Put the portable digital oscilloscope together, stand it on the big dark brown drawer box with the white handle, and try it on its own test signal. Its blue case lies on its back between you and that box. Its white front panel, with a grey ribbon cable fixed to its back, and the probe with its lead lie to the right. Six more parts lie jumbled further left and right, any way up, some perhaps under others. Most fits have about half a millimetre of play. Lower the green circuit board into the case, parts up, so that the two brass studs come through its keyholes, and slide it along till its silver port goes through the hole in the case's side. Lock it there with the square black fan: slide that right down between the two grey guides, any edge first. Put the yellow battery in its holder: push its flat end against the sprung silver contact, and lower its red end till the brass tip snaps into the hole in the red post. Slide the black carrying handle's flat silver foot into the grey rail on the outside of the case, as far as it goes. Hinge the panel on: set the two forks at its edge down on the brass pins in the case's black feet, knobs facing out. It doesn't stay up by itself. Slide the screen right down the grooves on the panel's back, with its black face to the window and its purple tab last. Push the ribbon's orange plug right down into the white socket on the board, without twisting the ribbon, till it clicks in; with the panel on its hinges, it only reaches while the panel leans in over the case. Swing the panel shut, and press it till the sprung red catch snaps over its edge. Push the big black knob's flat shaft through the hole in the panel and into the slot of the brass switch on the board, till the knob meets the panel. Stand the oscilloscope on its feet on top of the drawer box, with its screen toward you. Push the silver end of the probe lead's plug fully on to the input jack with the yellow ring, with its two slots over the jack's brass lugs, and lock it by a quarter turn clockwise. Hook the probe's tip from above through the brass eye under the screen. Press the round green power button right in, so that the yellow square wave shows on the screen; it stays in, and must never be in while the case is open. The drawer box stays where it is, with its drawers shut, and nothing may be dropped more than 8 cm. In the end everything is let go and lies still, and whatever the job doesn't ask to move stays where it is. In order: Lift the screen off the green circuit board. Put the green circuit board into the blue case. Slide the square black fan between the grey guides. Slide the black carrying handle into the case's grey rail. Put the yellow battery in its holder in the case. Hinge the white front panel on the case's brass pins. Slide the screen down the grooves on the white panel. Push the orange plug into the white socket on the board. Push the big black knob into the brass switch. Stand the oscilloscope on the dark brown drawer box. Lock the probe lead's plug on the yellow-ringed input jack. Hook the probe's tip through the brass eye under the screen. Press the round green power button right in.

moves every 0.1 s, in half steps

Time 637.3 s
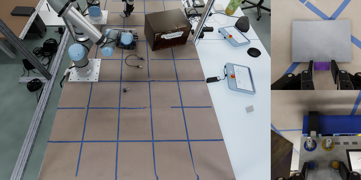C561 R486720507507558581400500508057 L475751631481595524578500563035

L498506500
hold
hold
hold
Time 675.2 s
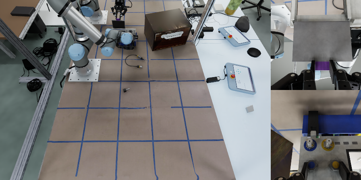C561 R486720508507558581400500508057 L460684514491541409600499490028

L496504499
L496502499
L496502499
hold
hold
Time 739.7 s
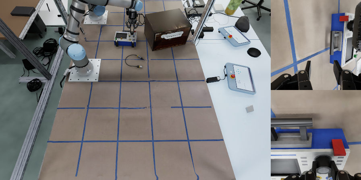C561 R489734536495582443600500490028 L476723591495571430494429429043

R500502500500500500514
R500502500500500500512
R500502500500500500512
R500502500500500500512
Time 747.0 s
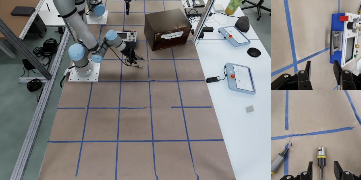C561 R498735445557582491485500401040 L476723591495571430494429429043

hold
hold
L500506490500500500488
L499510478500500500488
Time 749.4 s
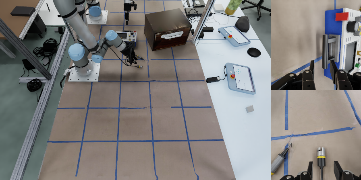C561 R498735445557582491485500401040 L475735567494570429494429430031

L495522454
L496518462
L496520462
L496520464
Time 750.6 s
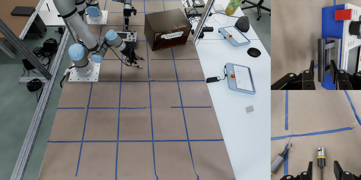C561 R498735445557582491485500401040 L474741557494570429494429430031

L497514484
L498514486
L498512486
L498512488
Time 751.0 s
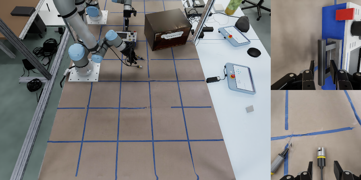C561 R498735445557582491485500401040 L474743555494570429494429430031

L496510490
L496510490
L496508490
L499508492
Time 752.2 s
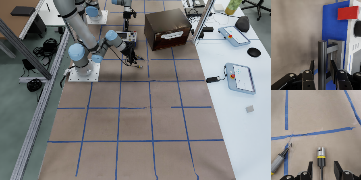C561 R498735445557582491485500401040 L473745552494570429494429430031

L499506494
L499506494
L499506494
L499504494
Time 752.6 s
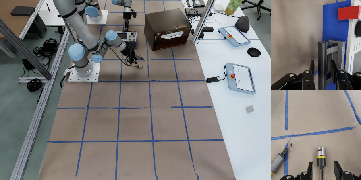C561 R498735445557582491485500401040 L473746552494570429494429430031

L497502496
hold
hold
hold
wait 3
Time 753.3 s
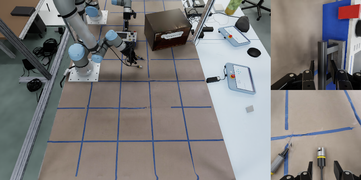C561 R498735445557582491485500401040 L473746551494570429494429430031

L500500500502502500470
L502500500502502502470
L502500500502502502470
hold
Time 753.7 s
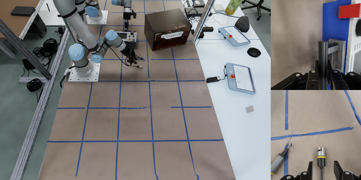C561 R498735445557582491485500401040 L473746551493571430494429430015

L501474496516500499485
L500448488532500497486
L499426480546500495486
L498410472556500493486
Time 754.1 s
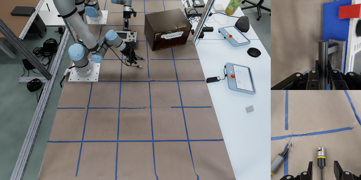C561 R498735445557582491485500401040 L473742550493578438493438422015

L496404464560500493490
L497402458564498492490
L496406452564498492490
L495408446565498492490
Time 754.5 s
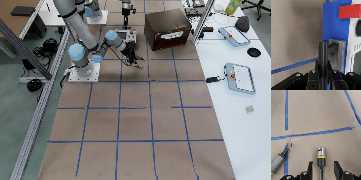C561 R498735445557582491485500401040 L473731546495592461492460409015

L495412440565500492490
L496414434565500492490
L495420428565500492490
L494426424565500492490
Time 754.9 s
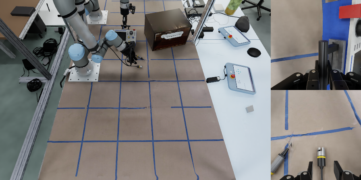C561 R498735445557582491485500401040 L472721538498599487491487401015

L495440430556500493490
L494452438548500494490
L495462446540500496490
L496470452536500496490
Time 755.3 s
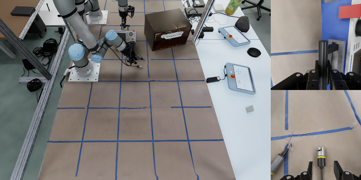C561 R498735445557582491485500401040 L471714530500600509491509401015

L498476460528500496490
L497472454536500496490
L495466446544500495490
L497458444552500494490
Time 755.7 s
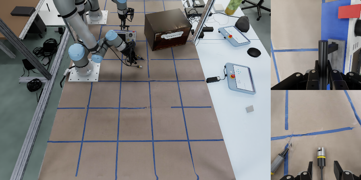C561 R498735445557582491485500401040 L471711525501597524491524403015

L499452443560500493490
L503444453562502492490
L508440462564504492490
L515430481561514490490
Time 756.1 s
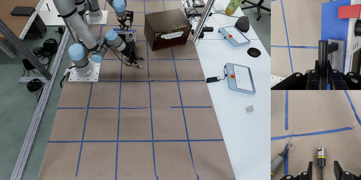C561 R498735445557582491485500401040 L471704519504588548491548413015

L521422495557524491490
L526418508545536491490
L529418514535548492490
L529422518523556494490
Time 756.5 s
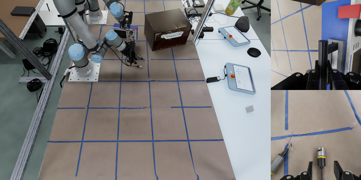C561 R498735445557582491485500401040 L473695520515576563483565426015

L527426520515560496490
L527428520508564497490
L526430522506564497490
L526432520504566497490
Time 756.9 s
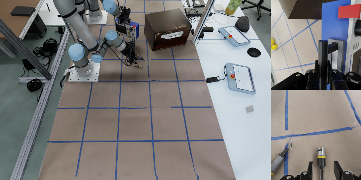C561 R498735445557582491485500401040 L477686522532573560465568436015

L526432522502566498490
L527430520502566500490
L530430522502566500490
L532428521502566500490
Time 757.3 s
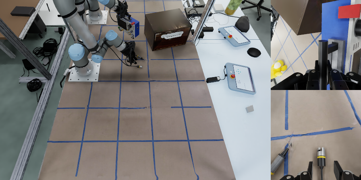C561 R498735445557582491485500401040 L480678524548573549449569448015

L536428521502566498490
L538426522502566498490
L542426520500566498490
L544424519500566498490
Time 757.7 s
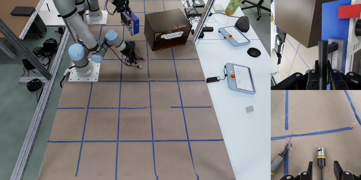C561 R498735445557582491485500401040 L484669526559573535437569464015

L546424519500566498490
L546424519500566498490
L546422519500566498490
L546422519500566498490
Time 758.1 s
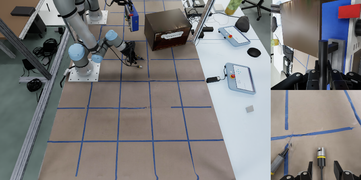C561 R498735445557582491485500401040 L489660528566573517429569483015

L548422519500568498490
L547422517500568498490
L547420517500568498490
L536438512500552498490
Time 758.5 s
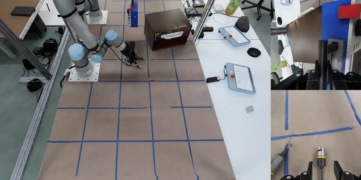C561 R498735445557582491485500401040 L495651530568573498427568503015

L524456510499534496490
L515474506499520496490
L509486505500510498490
L505494503
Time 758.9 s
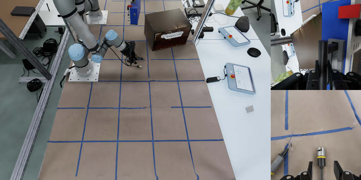C561 R498735445557582491485500401040 L497647530568573490428569511015

L502496502
hold
hold
hold
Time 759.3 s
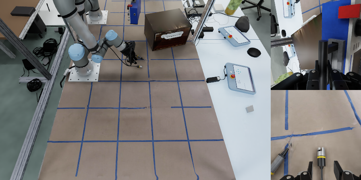C561 R498735445557582491485500401040 L497647531568572489429569512015

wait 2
L518500497
L569498491
L643496485
L727496486498498498490
L701498488
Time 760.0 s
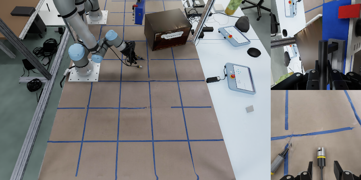C561 R498735445557582491485500401040 L511647529568572490429569511015

L752508502
L783522522
L732522522
L749532539500500498490
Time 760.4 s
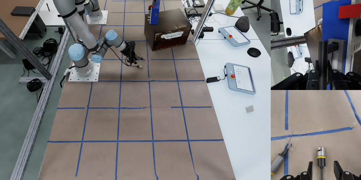C561 R498735445557582491485500401040 L541648530569572490429569510015

L733538550
L698536549
L644526540
L589518526
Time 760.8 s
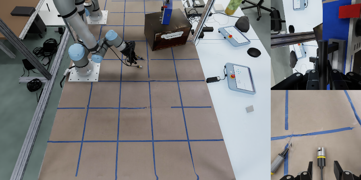C561 R498735445557582491485500401040 L565652536569572490429570510015

L549510514
L523504506
L511502502
hold
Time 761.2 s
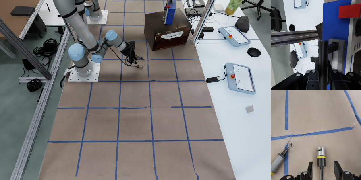C561 R498735445557582491485500401040 L570654537569571490429570510015

L493498497
L491498495
L491498497
L491500497
L491504497
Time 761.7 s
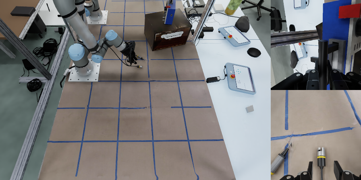C561 R498735445557582491485500401040 L570654537569571489429570510015

L496508499
L498512498
L500510500
L502510500
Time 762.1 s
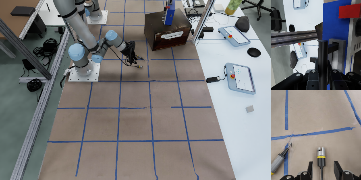C561 R498735445557582491485500401040 L569654537569571490429570510015

L502510502
L502510502
L502510502
L504510501
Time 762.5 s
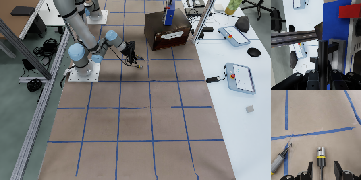C561 R498735445557582491485500401040 L569655537569571489429570510015

L504510501
L504510501
L504512501
L504512501
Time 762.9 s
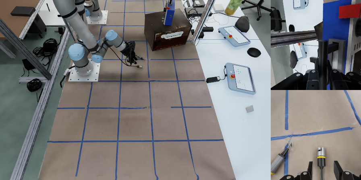C561 R498735445557582491485500401040 L569656537569571489429570510015

L504512499
L504512499
L504510497
L503510495
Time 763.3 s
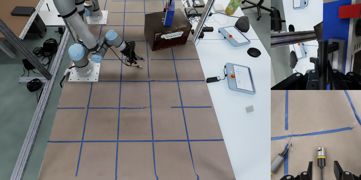C561 R498735445557582491485500401040 L569656537569571489429570510015

L503508493
L503508493
L503506495
L504506497
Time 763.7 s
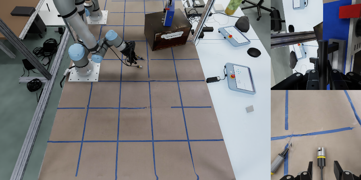C561 R498735445557582491485500401040 L569657536569571490429570510015

L504504497
L504504499
L502504500
L502504500
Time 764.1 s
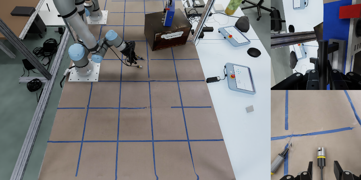C561 R498735445557582491485500401040 L569657536569571490430570510015

L500504500
L500504500
L498504500
L498504500500500500517
L498504500500500500517
L498504500500500500517
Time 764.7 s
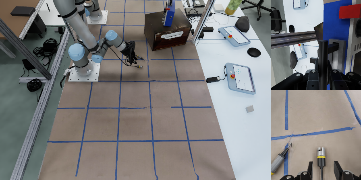C561 R498735445557582491485500401040 L569657536570571489430570510019

L498504500500500500517
L486492502500500500508
L472478504
L448446504
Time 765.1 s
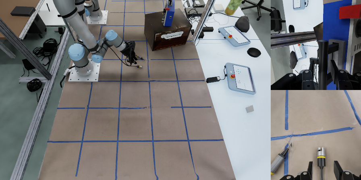C561 R498735445557582491485500401040 L568657536570571489430570510032

L426418504
L419394487
L418378470
L422368456
